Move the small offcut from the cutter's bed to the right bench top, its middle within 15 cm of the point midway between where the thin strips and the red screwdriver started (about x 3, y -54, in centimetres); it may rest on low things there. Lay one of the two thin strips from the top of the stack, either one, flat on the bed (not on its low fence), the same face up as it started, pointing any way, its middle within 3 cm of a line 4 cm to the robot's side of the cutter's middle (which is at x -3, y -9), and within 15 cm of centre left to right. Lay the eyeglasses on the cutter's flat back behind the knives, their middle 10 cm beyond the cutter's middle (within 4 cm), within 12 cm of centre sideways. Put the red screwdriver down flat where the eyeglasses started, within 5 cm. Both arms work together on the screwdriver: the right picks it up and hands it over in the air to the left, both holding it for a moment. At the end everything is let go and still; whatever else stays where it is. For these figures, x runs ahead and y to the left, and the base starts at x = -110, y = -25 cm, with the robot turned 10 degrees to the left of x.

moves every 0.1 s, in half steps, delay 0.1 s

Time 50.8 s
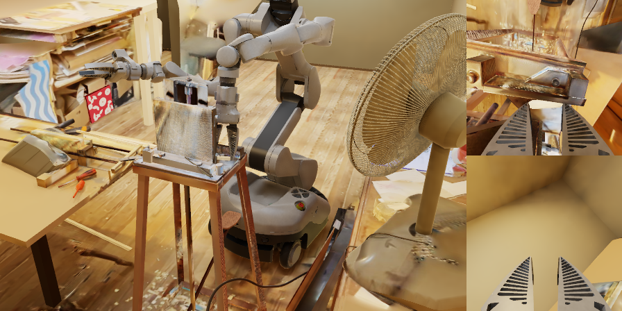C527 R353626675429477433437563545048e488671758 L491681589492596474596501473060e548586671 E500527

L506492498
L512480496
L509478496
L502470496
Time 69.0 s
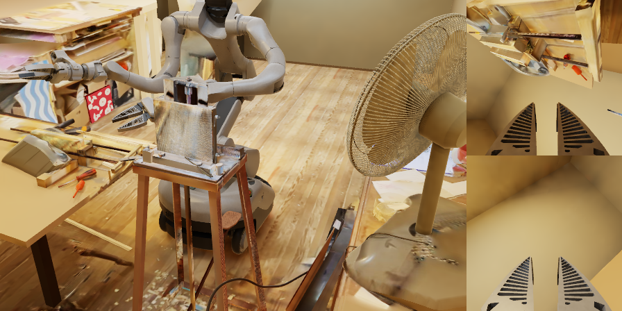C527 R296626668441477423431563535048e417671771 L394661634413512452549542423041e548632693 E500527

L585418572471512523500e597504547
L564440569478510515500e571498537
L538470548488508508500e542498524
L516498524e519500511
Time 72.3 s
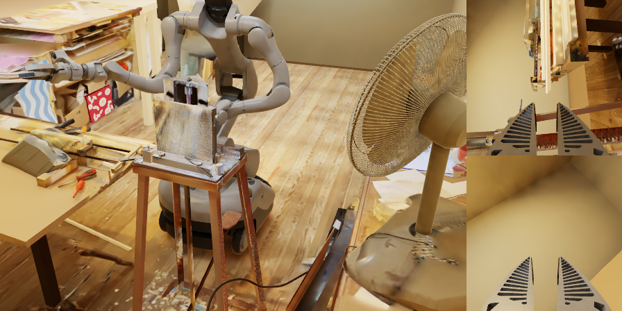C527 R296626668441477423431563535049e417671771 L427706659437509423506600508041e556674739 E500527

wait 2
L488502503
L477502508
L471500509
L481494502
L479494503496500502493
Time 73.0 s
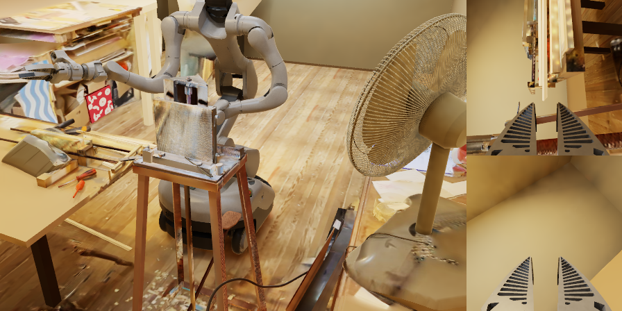C527 R296626668441477423431563535049e417671771 L424708661437510423505599509041e553676740 E500527

L474496506496500502493
L478492504498500501495
L479488503497500499492
L475490508497502499493
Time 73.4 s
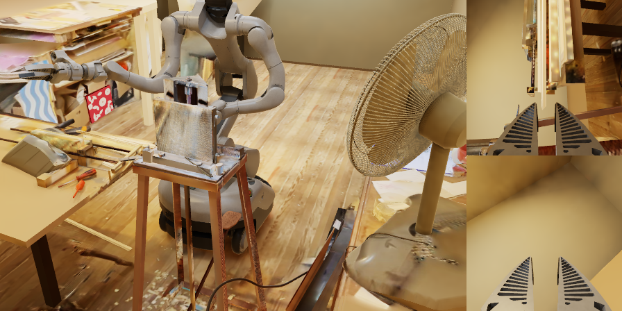C527 R296626668441477423431563535049e417671771 L420708662438510422506599509029e549677740 E500527

L482492504498502501486
L493492499496500502486
L496494500498500501488
L496494500498500501492
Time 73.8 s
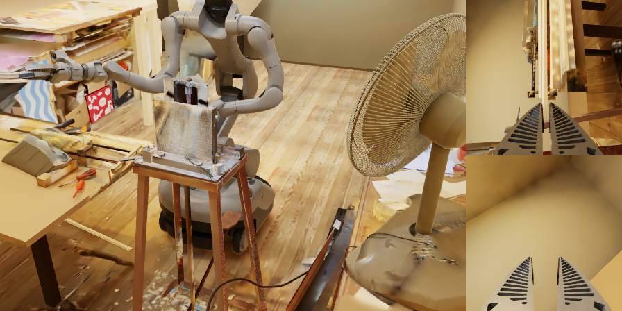C527 R296626668441477423431563535049e417671771 L418708663437510423505600508009e548677740 E500527

L497496499497500499494
L497498499497500499495
L497500499500500500495
L498500501500500500495
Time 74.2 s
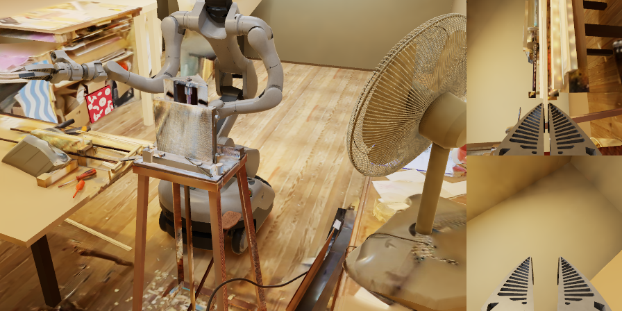C527 R296626668441477423431563535049e417671771 L418707663438509422505600508007e547677740 E500527

L501488502
L503476505
L504466505
L504478503
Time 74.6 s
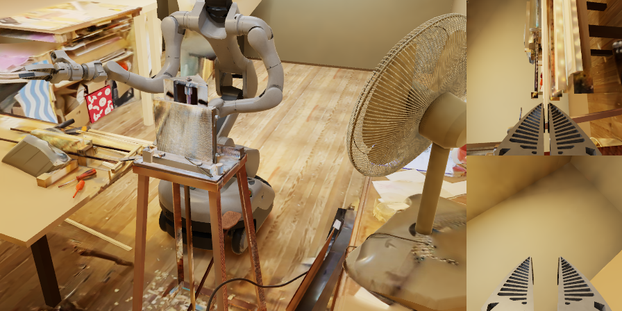C527 R296626668441477423431563535049e417671771 L418705663438510423505600508007e548677740 E500527

L504478503
L505474506
L508468507
L508470507
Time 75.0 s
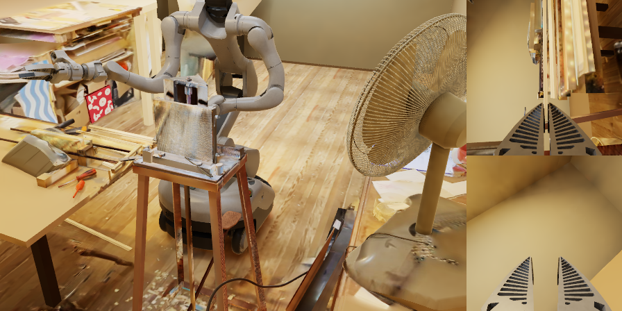C527 R296626668441477423431563535049e417671771 L419699665437509423505600508007e549677739 E500527

L509472509
L509476509
L507488506
L504498503
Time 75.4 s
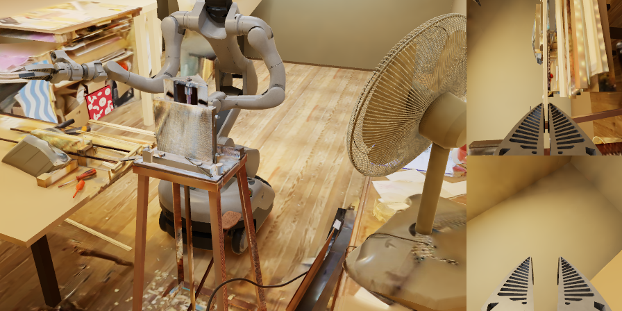C527 R296626668441477423431563535049e417671771 L420695666437509422505600507007e550676739 E500527

L504502503
L504502503
L502502504
L502502504
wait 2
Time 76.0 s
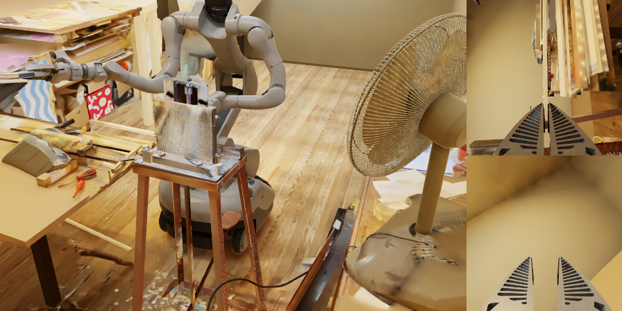C527 R296626668441477423431563535049e417671771 L420695666438509422505600508007e551676739 E500527

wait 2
L501500497e504498500
L499504489504502505493e511498504
L500506478509506509493e520496510
L501504473513508514493e530496517
L508496470516508519493e535494523
L519478465516508528493e541492529
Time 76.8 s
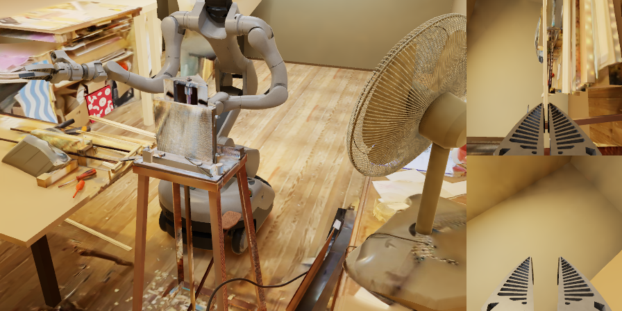C527 R296626668441477423431563535049e417671771 L421694659435509425498599514007e556675742 E500527

L533456462514508533493e548490535
L550432461510508540493e552486540
L570406460506506546493e553482541
L590384462503504547493e553480541
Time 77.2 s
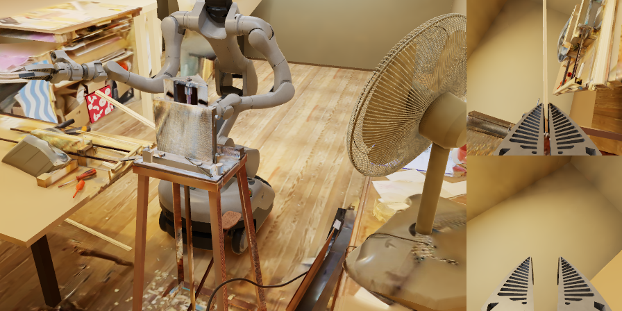C527 R296626668441477423431563535049e417671771 L431682648431497428473594522007e565673748 E500527

L608366466497502550493e551478542
L617360476494500547493e546476540
L618366484491498542493e539476537
L607382493490498536493e532478531
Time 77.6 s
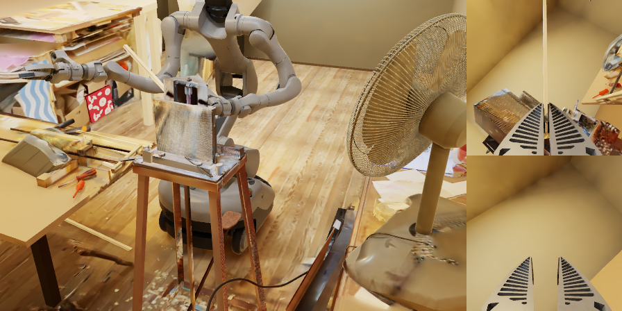C527 R296626668441477423431563535049e417671771 L457649640438469428440578518007e576668757 E500527

L586410499490500527494e525482524
L553444504494500516494e516490515
L521480503499500507494e505496506
L507492501
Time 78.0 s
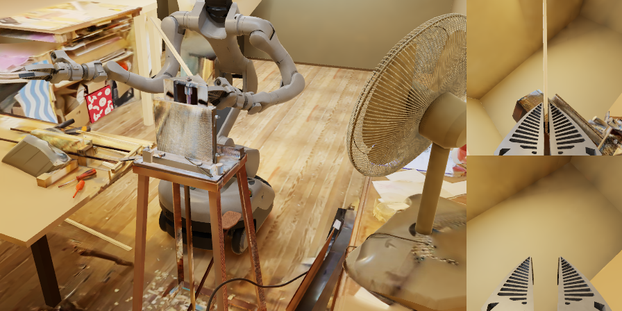C527 R296626668441477423431563535049e417671771 L468637640443459429431571515007e579665760 E500527

L504494498
L504496498
L502496499
L502496499
L504496498
hold
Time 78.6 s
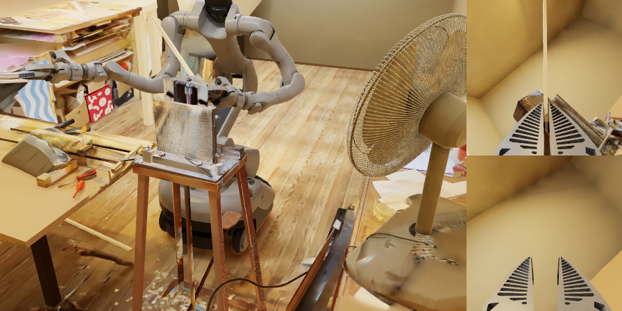C527 R296626668441477423431563535049e417671771 L469637640443458429430570515007e580665761 E500527

hold
L499506494498500496494e501498493
L497524475495504485494e504494480
L500544449492506469494e509486463
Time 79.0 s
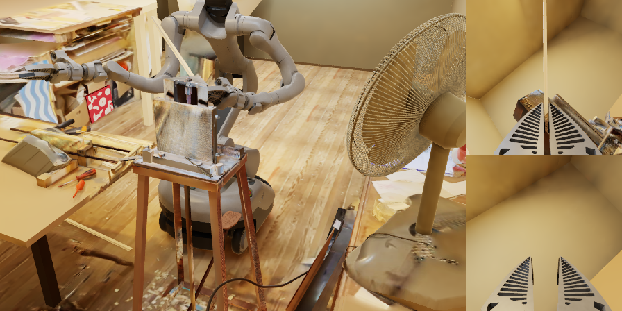C527 R296626668441477423431563535049e417671771 L469639638441460430433573515007e580664758 E500527

L512564423491506453494e512478450
L537576401491506444494e516470439
L572578382494502441494e516464435
L611572370498496439494e517456434
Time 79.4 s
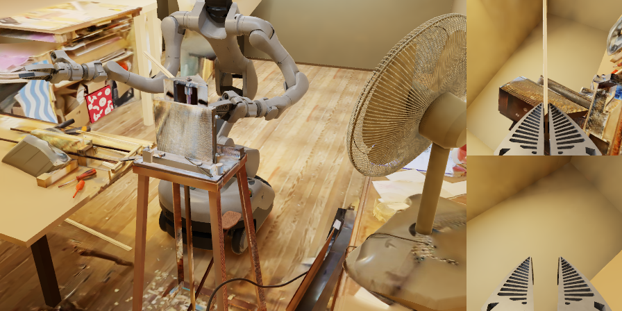C527 R296626668441477423431563535049e417671771 L478655618427482434465593513007e583658749 E500527

L641558369500492440494e517452439
L663542381503490445494e514452445
L668522401505488455494e513454454
L654510423507486463494e511458464
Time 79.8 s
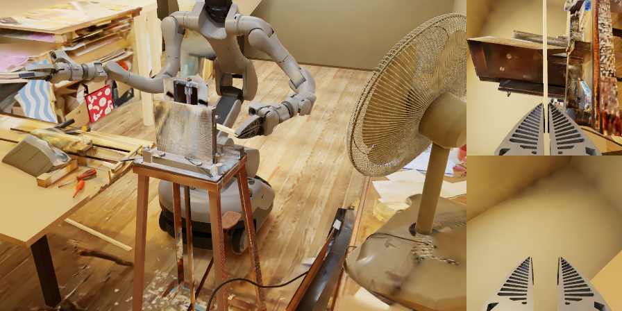C527 R296626668441477423431563535049e417671771 L507665597430508429497599515007e586651740 E500527

L623502446505488473494e508468474
L575498471504494485494e503480483
L530498488502498495494e500492491
L506498495
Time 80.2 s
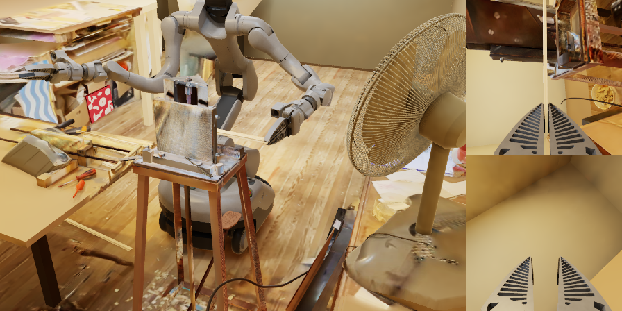C527 R296626668441477423431563535049e417671771 L529666588437522426511598519007e588645735 E500527

hold
L501498497
hold
hold
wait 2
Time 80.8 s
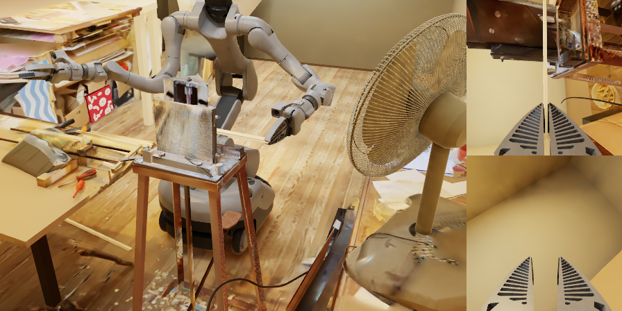C527 R296626668441477423431563535049e417671771 L529666588437521425511598519007e587645734 E500527

hold
L496510482e492500484
L485532450e473498453
L473534429e460494430
L478512440e466492443
L492492469e485494474
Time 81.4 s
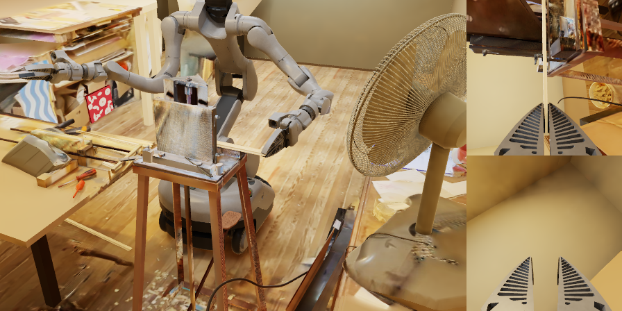C527 R296626668441477423431563535049e417671771 L525674578437523426513597519007e583644726 E500527

L498490490
L499496498
L497500499
hold
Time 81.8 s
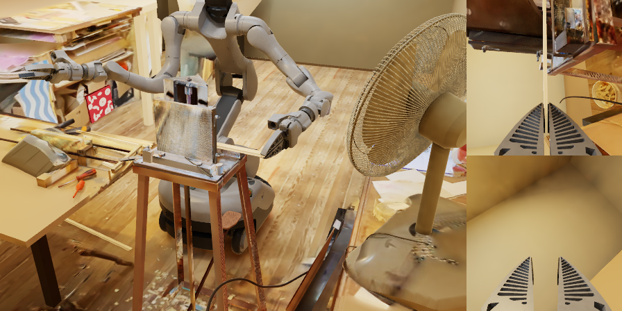C527 R296626668441477423431563535049e417671771 L525673577437522425512598519007e581644723 E500527

hold
L499520498e497504499
L499556498e493506494
L498562501e492506493
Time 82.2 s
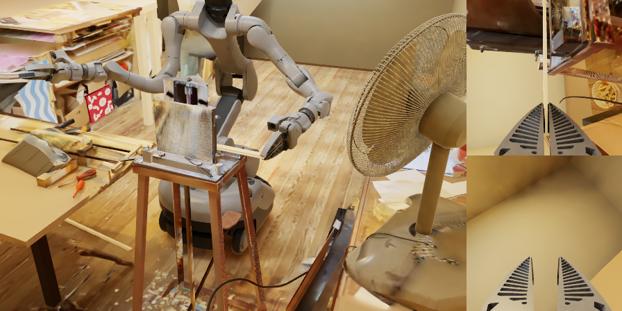C527 R296626668441477423431563535049e417671771 L524678576437522425512598518007e580644722 E500527

L501532502e497504499
L500506500
hold
hold
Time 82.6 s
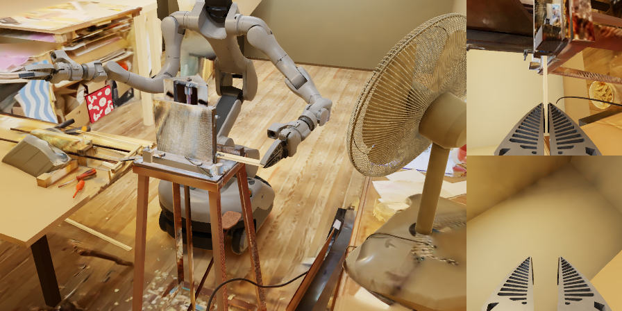C527 R296626668441477423431563535049e417671771 L525682577437522425512598519007e580644722 E500527

hold
L498502501500498500522
L498502501500498500522
L503508501502500499517
L503506501
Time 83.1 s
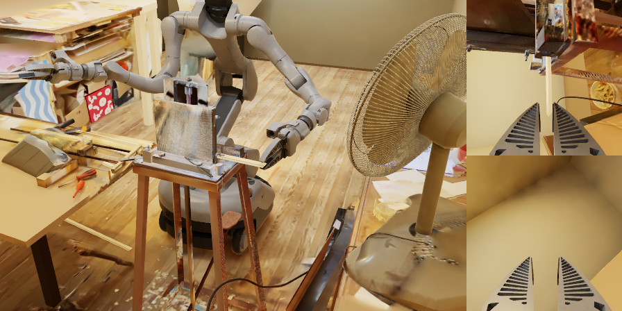C527 R296626668441477423431563535049e417671771 L524683577437522425512597519026e580645722 E500527

L499496498
L499496498
hold
L513498498500498500510
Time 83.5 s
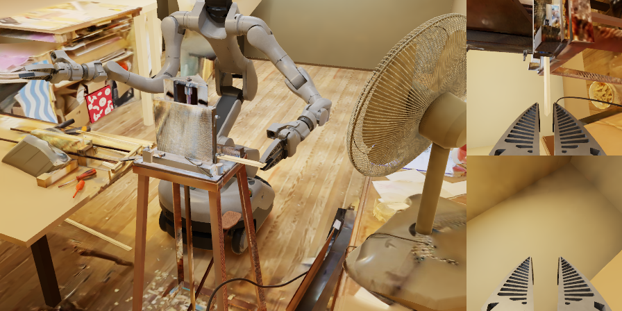C527 R296626668441477423431563535049e417671771 L524682577437522425512598519026e580644722 E500527

L525496497500498500510
L531500501500500500506
L529496502
L524494500
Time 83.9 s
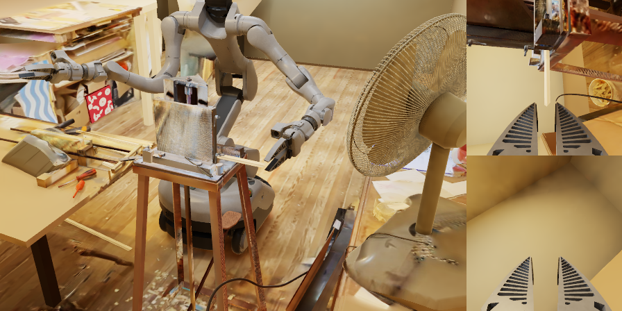C527 R296626668441477423431563535049e417671771 L530682577438522425511598519035e580643721 E500527

L513498498
L505488502500500500509
L504476505500502500509
L505476506502502499506
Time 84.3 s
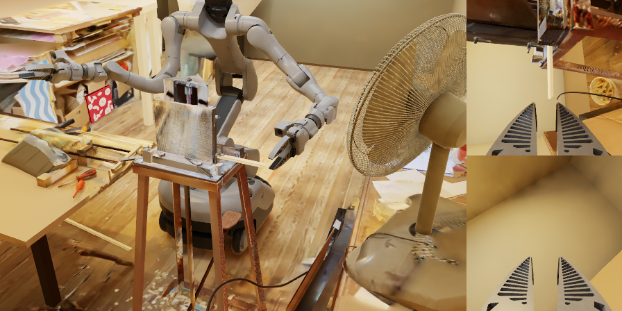C527 R296626668441477423431563535049e417671771 L532678576438521425511598518042e581641721 E500527

L506476508
L504476509
L506482508
L505482506
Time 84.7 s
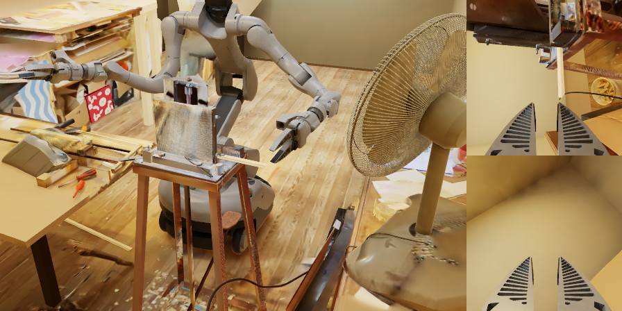C527 R296626668441477423431563535049e417671771 L533672577437521425512598518043e583640722 E500527

L505486506
L504496505
L502504504
L501506502
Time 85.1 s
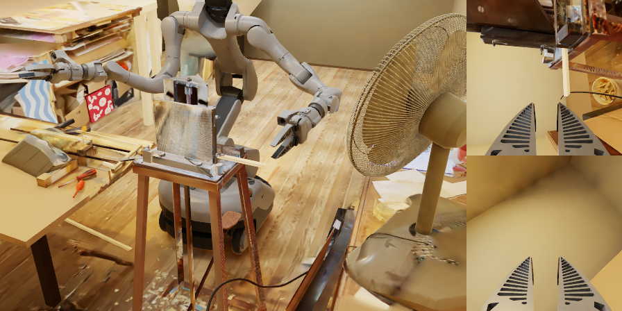C527 R296626668441477423431563535049e417671771 L533670578437522425512598518043e584639723 E500527

L501504502
L501504502
L501504502
L500504500
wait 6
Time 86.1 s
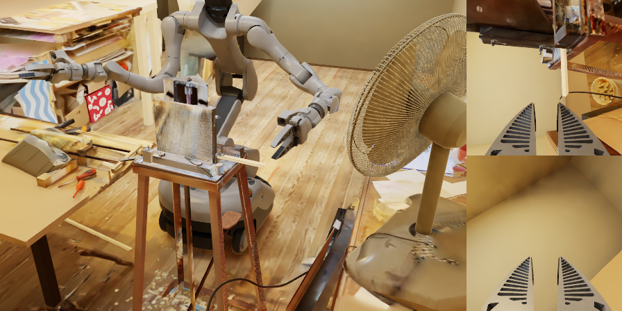C527 R296626668441477423431563535049e417670770 L534671578437522425512597519043e584639723 E500527

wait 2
R510520469505498496500e500496491
R544572393520490486500e503480470
R603626307539482479500e510462442
R661660264558476482500e515444424
R699664280571474491500e518430416
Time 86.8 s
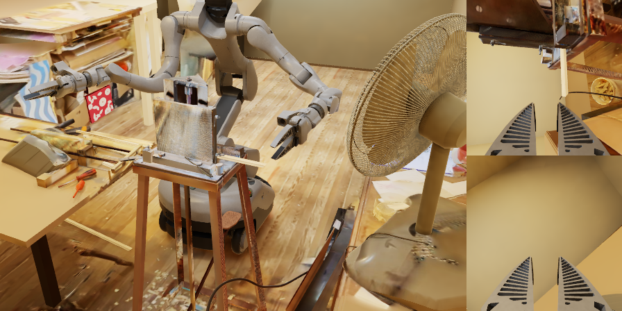C527 R316651635448506415434560545049e419664762 L533671578437522425512597519043e584639723 E500527

R699642332576478506500e520424420
R667606394572484521500e519428433
R611564450558490528500e516440450
R555526481534496521500e510460469
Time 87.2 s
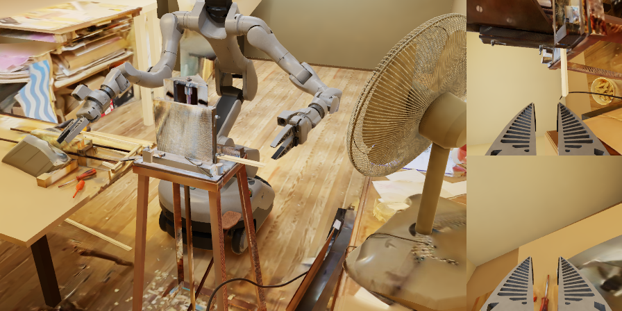C527 R350675611455544422423525559049e423653750 L534670578437522425512597519043e584639723 E500527

R519504493513498509500e502482486
R501496497
hold
hold
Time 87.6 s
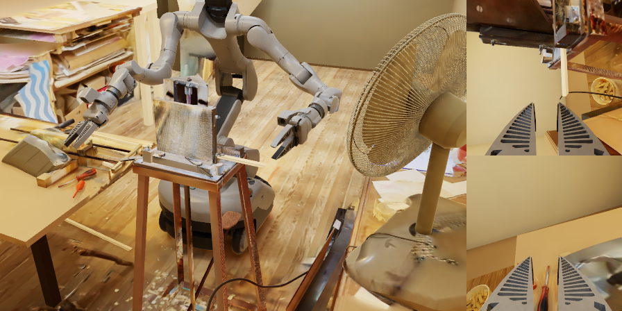C527 R353676610454546424422519559049e424648747 L534670578437522425512597519043e584639723 E500527

hold
R510510498506500499500e499492494
R538540495518498496500e496472482
R562566500532498494500e494452469
R563574517540500496500e494440465
R542558533538500502500e494442469
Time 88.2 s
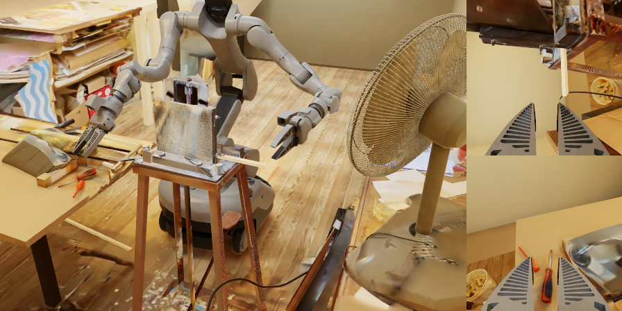C527 R361687610456560433422511562049e423643744 L534670578437522425512597519043e584639723 E500527

R523534529528500502500e497458479
R510510511512500501500e498478490
hold
hold
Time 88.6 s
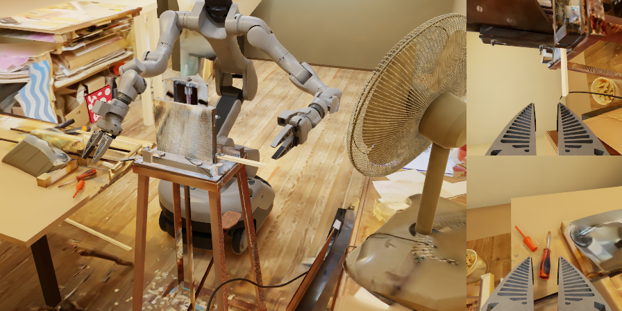C527 R365693615455569444422500563049e422635740 L534670578437522425512597519043e584639723 E500527

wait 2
R501508497e499498498
R498526490499502498500e500492496
R493542481496504497500e498484492
R486552480495504498500e498480492
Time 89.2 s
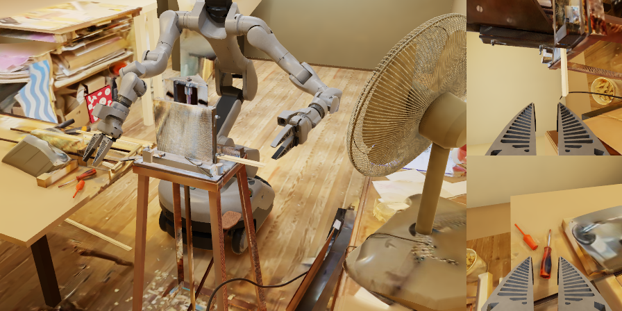C527 R365698613455569444423501563049e422634739 L534670578437522425512597519043e584639723 E500527

R482552484493502499500e500480491
R480540490495502503500e501482493
R497528493e500486496
R486506498e496494497
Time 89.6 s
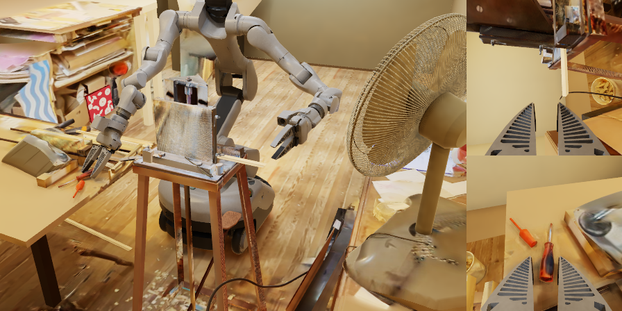C527 R363708611454568442423503564049e422630738 L534670578437522425512597519043e584639723 E500527

R491498500
R496498500
R500502500
R503506501
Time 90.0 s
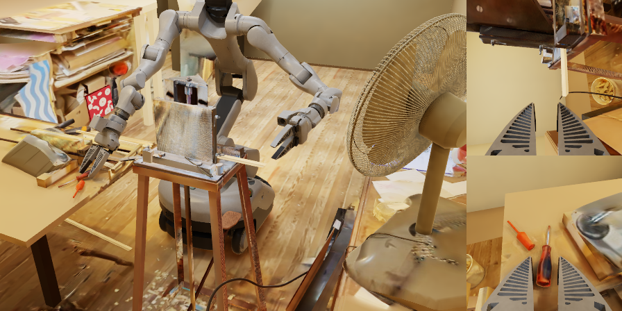C527 R362707611454567442424503565049e421630737 L534670578437522425512597519043e584639723 E500527

R504504498
R505498496
hold
R499504503
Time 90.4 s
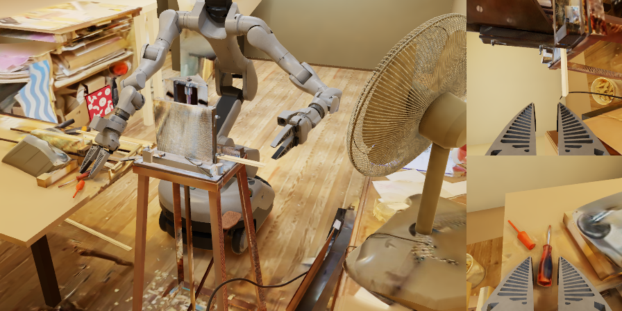C527 R362707610454567442424503564049e421629737 L534670578437522425512597519043e584639723 E500527

R497506504
R499504503
hold
hold
